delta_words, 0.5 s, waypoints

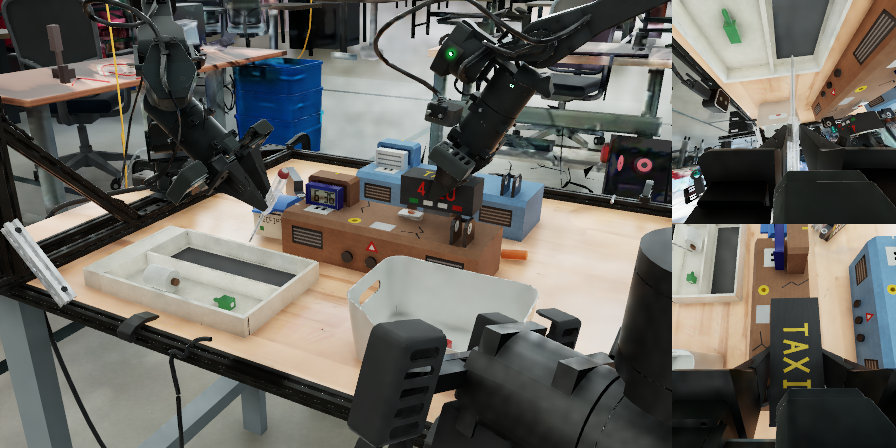R 154 299 856, -43 87 24, 50 0 87, 46. L -96 281 764, 70 67 -26, 47 -15 87, 12. Camera 426, 0 38 92, 100 1 0

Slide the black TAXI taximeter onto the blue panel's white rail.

R right 0 close 46 L left 48 down 75 away 54 tipaway 17 cw 1 tipleft 35 close 12
